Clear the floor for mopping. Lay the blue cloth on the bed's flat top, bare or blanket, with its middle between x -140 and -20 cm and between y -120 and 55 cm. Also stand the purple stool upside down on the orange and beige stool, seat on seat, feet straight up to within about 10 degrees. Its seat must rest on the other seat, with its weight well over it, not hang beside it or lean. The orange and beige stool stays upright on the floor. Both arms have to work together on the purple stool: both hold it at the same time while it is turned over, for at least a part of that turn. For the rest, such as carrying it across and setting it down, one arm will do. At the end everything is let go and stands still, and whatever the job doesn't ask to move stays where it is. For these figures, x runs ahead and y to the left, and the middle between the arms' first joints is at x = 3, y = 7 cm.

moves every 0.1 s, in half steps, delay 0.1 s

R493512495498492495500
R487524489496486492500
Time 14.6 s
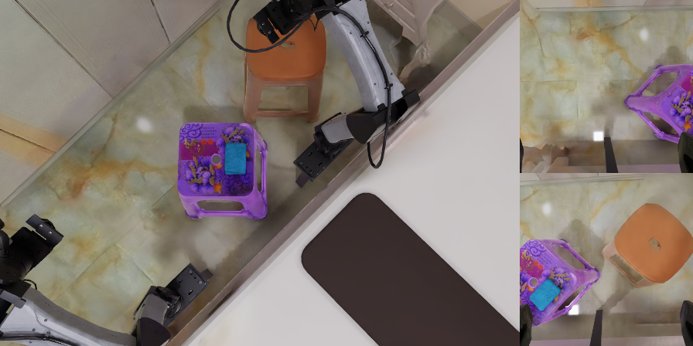C580 R506690377467587536572499569098 L381690252468588534570498571098

R471560475490466480500
R460588463487448470500
R454610455485434463500
R457616453485428463500
R462616451487426464500
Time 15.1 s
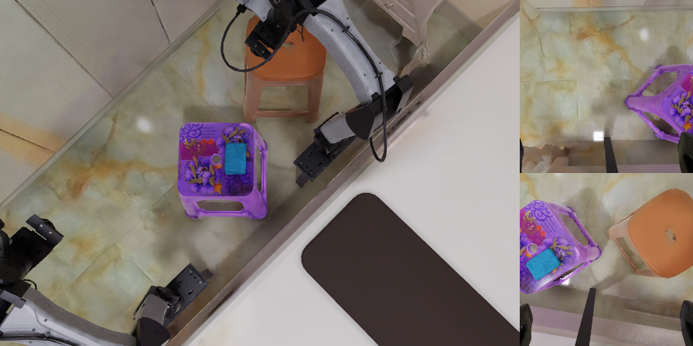C580 R499707368475595516548498588098 L381690252468588534570498571098

R465614450488422466500
R467614448490420469500
R468614447489418471500
R468614445490416473500
R467614442491414476500
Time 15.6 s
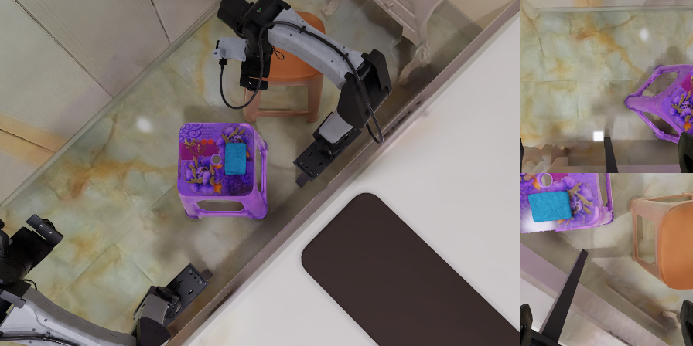C580 R492730357493600498499502600098 L381690252468588534570498571098

R468614440494412481500
R468614438494412485500
R469614436495412490500
R467614436496410494500
R467614431499410497500
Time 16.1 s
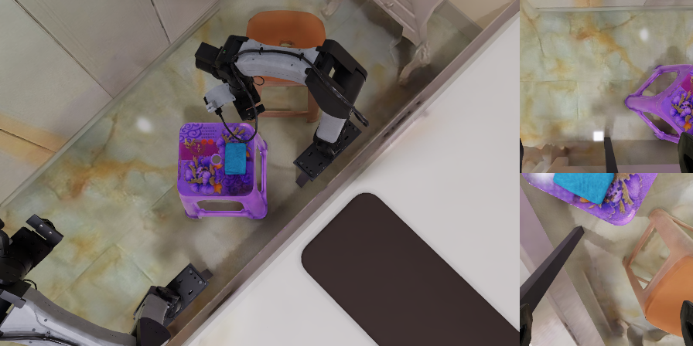C580 R486754343507599493447510584098 L381690252468588534570498571098

R465614429499410502500
R465616424501410504500
R465616424499410508500
R468622421501412511500
R469624417501412515500
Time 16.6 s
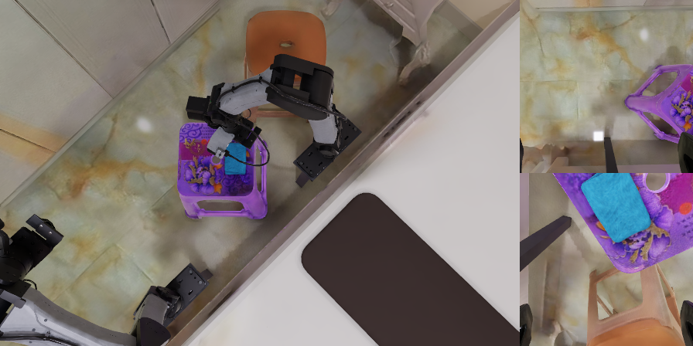C580 R481778327509600497410510542098 L381690252468588534570498571098

R475624426501422515500
R478618435500432517500
R481592462501456515500
R486566480501472511500
R489534494502486507500
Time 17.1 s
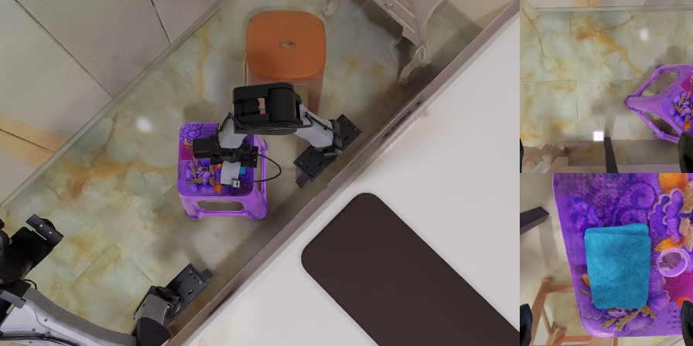C580 R478799316502600499400502505098 L381690252468588534570498571098

R496518499501492503500
R507508498501494498500
R516508497500494494500
R522508497501494492500
R524508498501496490500
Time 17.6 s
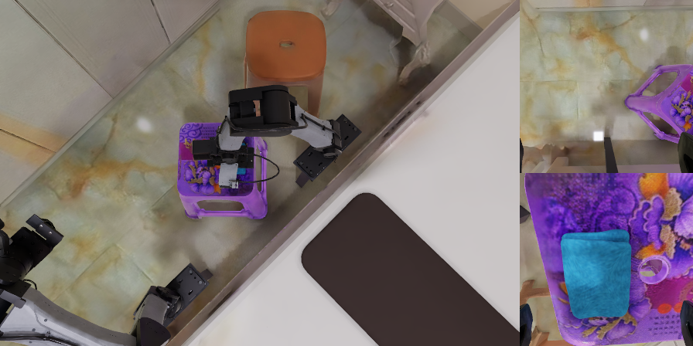C580 R475800316497600499400497503098 L381690252468588534570498571098

R524508498501496490500
R526508498501496490500
R526508498501496490500
R526508498501496490500
R526508498499496489500
R527508497499496489500
R524508498499496489500
R524508498499496489500
R524526498499498489500
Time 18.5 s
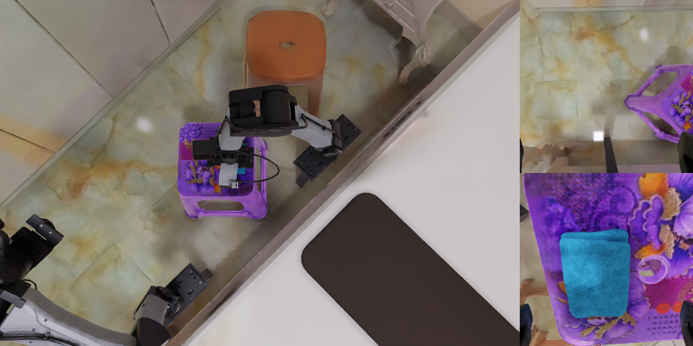C580 R475800316497600500400497502098 L381690252468588534570498571098

R522544497499498489500
R520574498501498492500
R510594497
R497594497
R487586495
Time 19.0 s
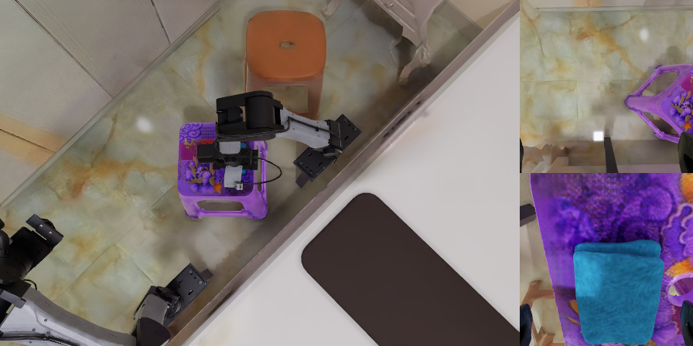C580 R480815316504600500400504502098 L381690252468588534570498571098

R482564496498498506500
R484552497
R491536497
R497528497
R501520496
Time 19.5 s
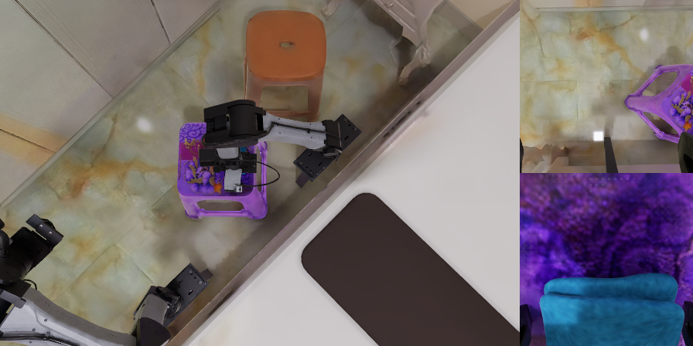C580 R478823316501600500400501502098 L381690252468588534570498571098

R501518496
R503518497499498497495
R503518497499498497495
R505518498499498497492
R507518498499498497492
R510516497499498496492
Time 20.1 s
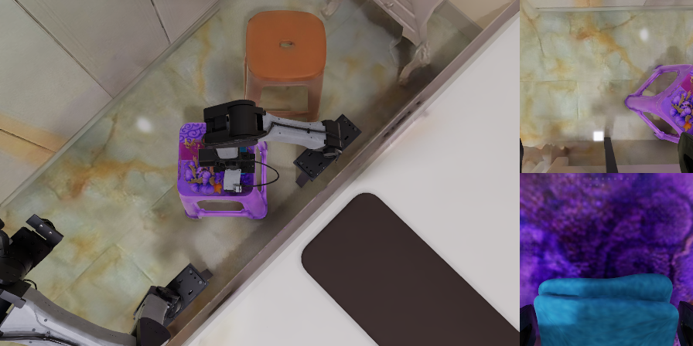C580 R477823316500600500400500502089 L381690252468588534570498571098

R510516497499498496492
R510516497499498496492
R510510497499498496492
R510510497499498497492
R510510497499498497492
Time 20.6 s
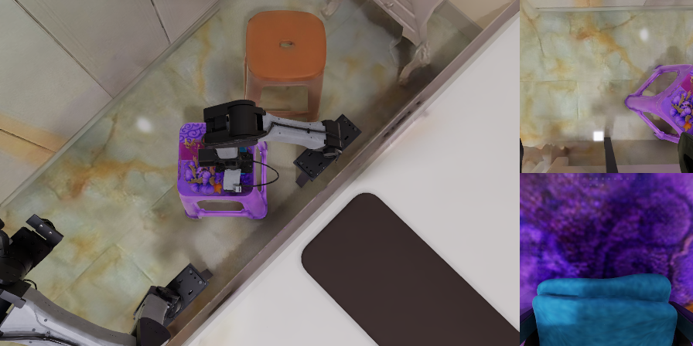C580 R477823316500600500400500502076 L381690252468588534570498571098

R510510497499498497492
R510510497499498497492
R510510497499498497492
R510510497499498497492
R511510498499498496495
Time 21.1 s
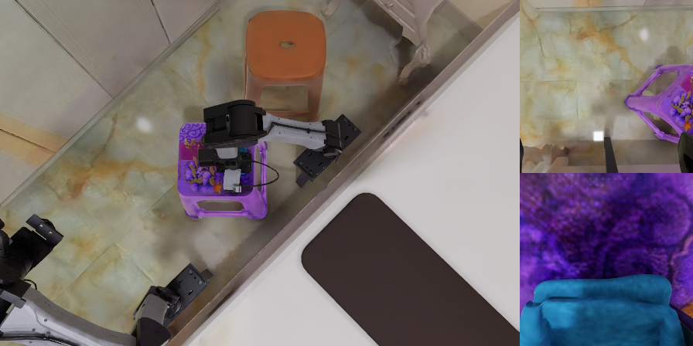C580 R477823316500600500400500502070 L381690252468588534570498571098

R511510498499498496506
R511484498
R510456497
R509406486
R504358476
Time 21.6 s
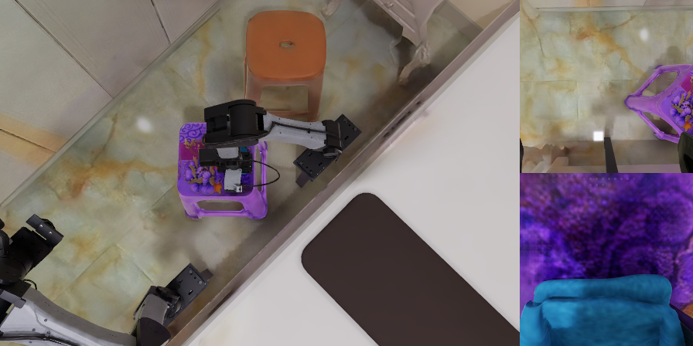C580 R479820316501600500400501502070 L381690252468588534570498571098

R497354467
R507378468
R531436483500504487500
R544476496502504482500
R537492502501504484500
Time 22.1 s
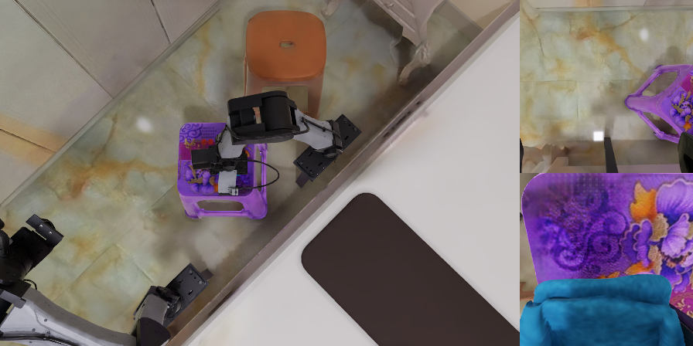C580 R475800310496600500400496499070 L381690252468588534570498571098

R527492501499504489500
R519492500501504492500
R517490500500504494500
R515490501500504494500
R515490501500502494500
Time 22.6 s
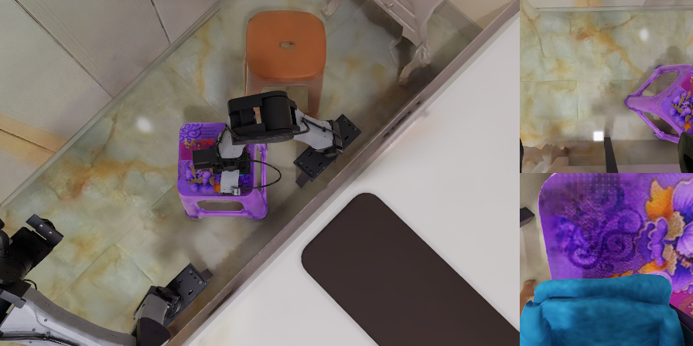C580 R476800311499600500400499500070 L381690252468588534570498571098

R513490500
R513490500
R513490500
R511490499
R511490499
R511490499
R511490499
R511490499
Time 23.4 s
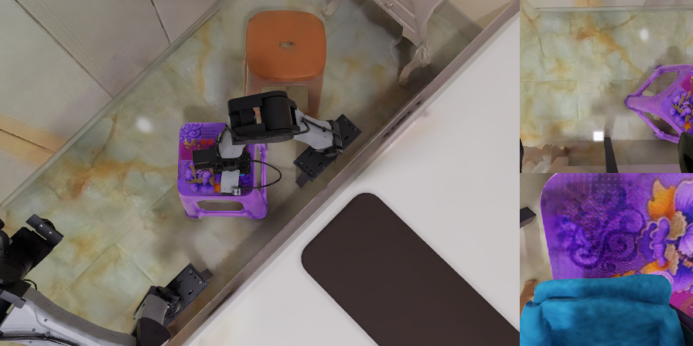C580 R477800311500600500400500500070 L381690252468588534570498571098

R509490499
R503490499
R499492497
R497494497
R496498499
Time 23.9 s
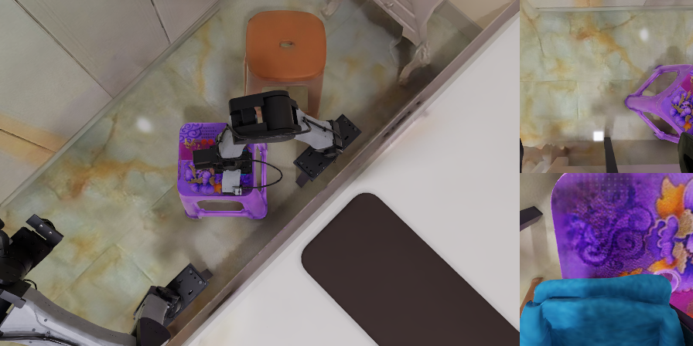C580 R478799311502600500400502500070 L381690252468588534570498571098

R496498499
R496498499
R496498499
R496498499
R496498499
R496498499
R496498499
R496498499
R491488484499496502500
R486478468499492502500
R478448429499480502500
R471424399499470502500
R482408373500462500500
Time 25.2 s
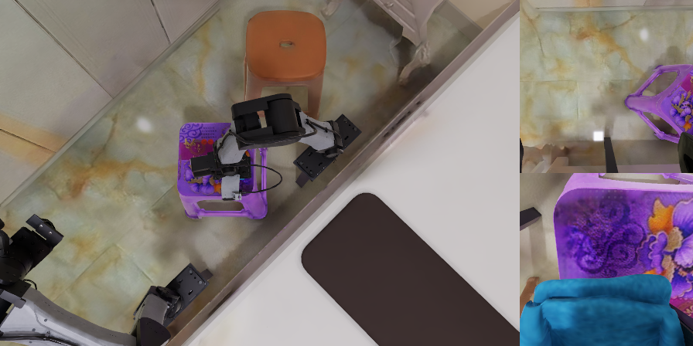C580 R475793301500600500400500490070 L381690252468588534570498571098

R501406367501460496500
R536424366503460492500
R558440368504460489500
R579462369506458489500
R584474366505456491500
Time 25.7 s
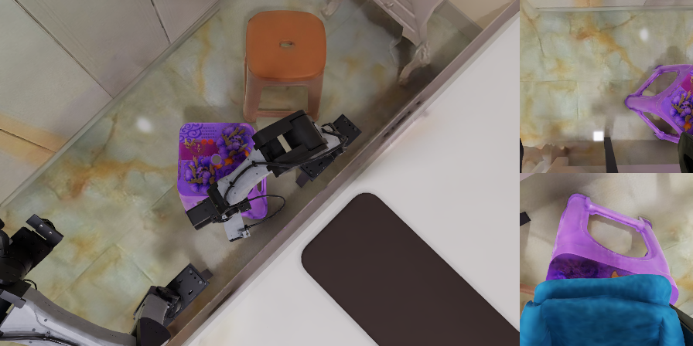C580 R479777270499600499409498458070 L381690252468588534570498571098

R595486372504456495500
R604498377504456495500
R618510393504456495500
R627520402506456496500
R638528419506454496500
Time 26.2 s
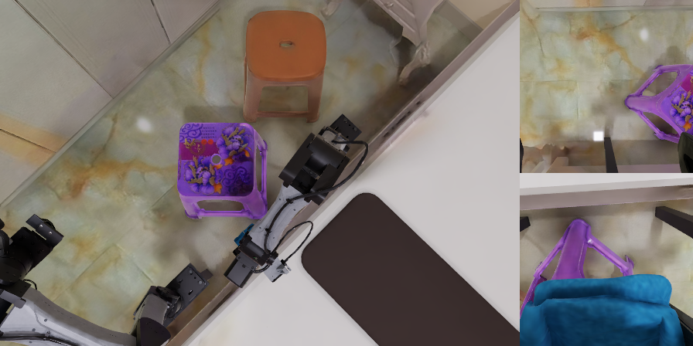C580 R501773244499600498430498429070 L381690252468588534570498571098

R643532429506454496500
R647544443505454498500
R647558449505454498500
R641580460503456499500
R638596469501458498500
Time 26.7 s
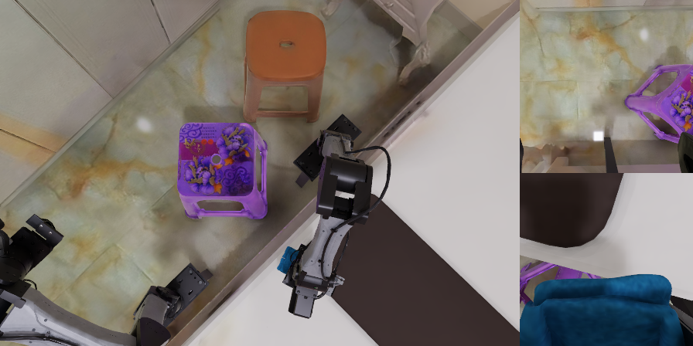C580 R533779232500600502460502408070 L381690252468588534570498571098

R635602483498458499500
R635606496498458499500
R627590506498460499500
R616574508498464499500
R595552512498470499500
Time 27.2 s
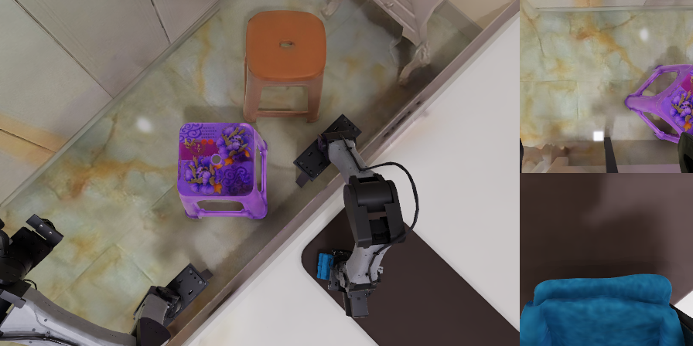C580 R562794232500600502491502400070 L381690252468588534570498571098

R582542514498474499500
R558536516501482498500
R538538518503488499500
R516534514504494499500
R504532512
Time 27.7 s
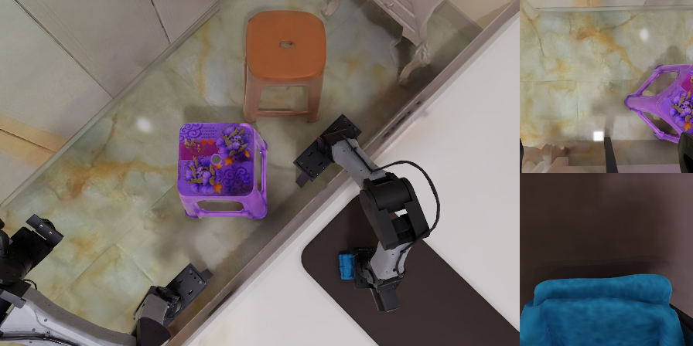C580 R574796233500600499505499400070 L381690252468588534570498571098

R500530513
R500528513
R498528512
R498528512
R500528513
R500528513
R498528512
R498528512
R500528513
R500528513
R498528512
R498528512506500502529
R500528513506500502529
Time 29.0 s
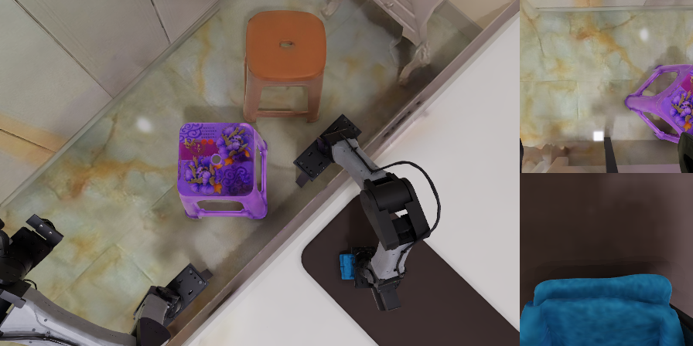C580 R574796233500600499505499400081 L381690252468588534570498571098

R498528512506500502517
R498528512
R498528512
R498528512
R498508512
R496488511
R496448511
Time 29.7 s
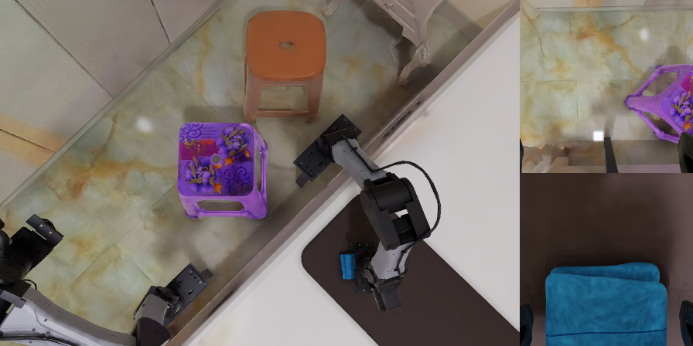C580 R574796233500600500505500400097 L381690252468588534570498571098

R497406508
R454388510507508509500
R409394517512514519500
R357440546523524531500
R318480573531532540500
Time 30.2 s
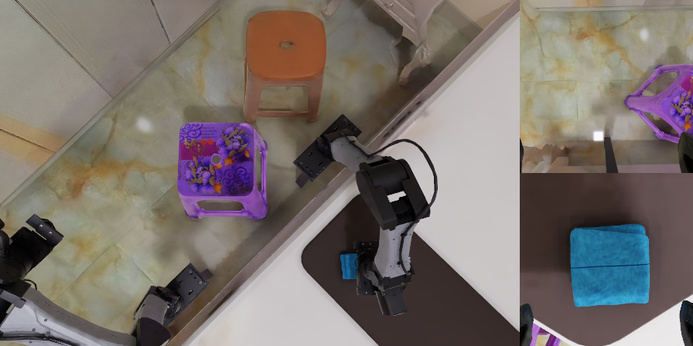C580 R566778234496600502498502400097 L381690252468588534570498571098

R312506596536536542500
R317512608537536540500
R327508609533542539500
R333506609529548538500
R339506616526558536500
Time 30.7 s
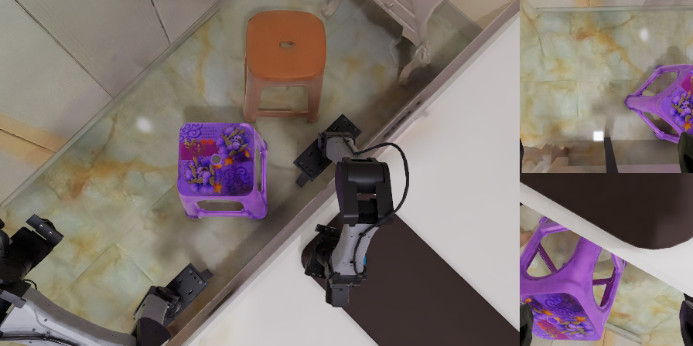C580 R531780252479594526466518408097 L381690252468588534570498571098

R344506622522564535500
R357508620518572534500
R368510613514576532500
R383514599506580532500
R396522593505580529500
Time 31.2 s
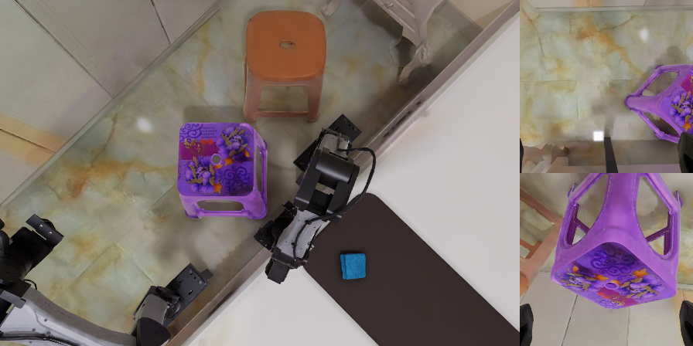C580 R503780273481588543422513439097 L381690252468588534570498571098

R406528582499582527500
R410532570495582526500
R407530555491582526500
R405532548486584527500
R408534545483584524500 L496514511501500492500
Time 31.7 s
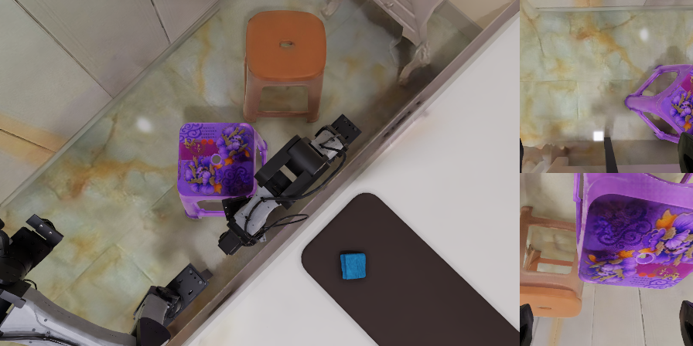C580 R484783287493589545401497490097 L381690252468588534570498571098

R414538542480584523500 L493530525503498484500
R414538540476584519500 L491572556507496460500
R411540537474586519500 L490608585512494441500
R407540538471586517500 L498634609519492426500
R404540539468586519500 L508640619523488421500
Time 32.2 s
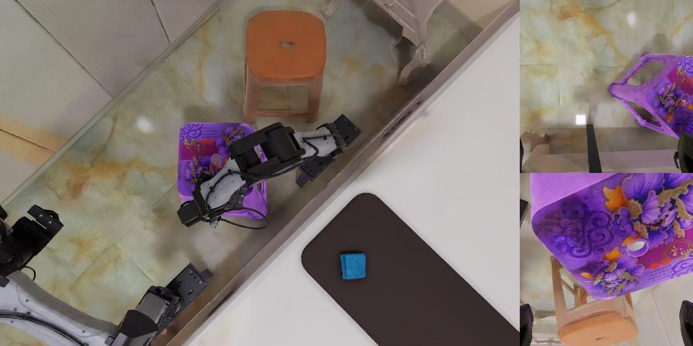C580 R466786296502595532412486546097 L379706261491594534565480573098

R405540543466584518500 L521634624528484419500
R401540546463582515500 L526626627530480419500
R398542549459582513500 L530626627533478418500
R397540553455582514500 L532626627533476418500
R401540561451580513500 L530626627533476423500
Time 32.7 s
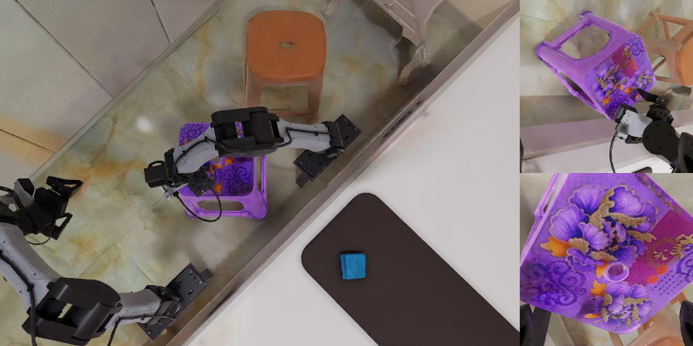C580 R445789307501600509451493587097 L384736281534583545536445575098

R401540565449578512500 L528626626534476425500
R402540574443574512500 L525626623538478433500
R406542582439572513500 L522626620539480437500
R421544593433566511500 L520626613542486447500
R429546600430564512500 L519628610546490452500
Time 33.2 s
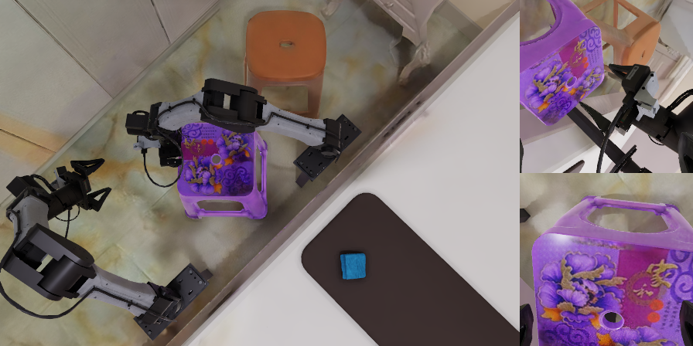C580 R426793326488597478498522598097 L389767302556556561499427568098

R453552606423558514500 L521628598548496464500
R473556609419552514500 L521626592550502471500
R504568611416546517500 L524616584555506483500
R525576610414542523500 L524610578558510492500
R564588596412536527500 L538606562559516501500
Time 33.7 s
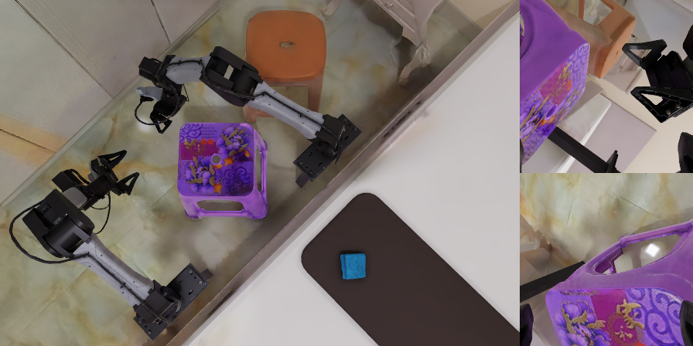C580 R421803354465577447528563572097 L395800316563531571484416551098

R586596583414532534500 L546606550559520508500
R608602554421528538500 L560602534559522514500
R620604531430528543500 L571600522559522518500
R616594496443524542500 L577584510557522520500
R603584476454522541500 L580570502554522523500
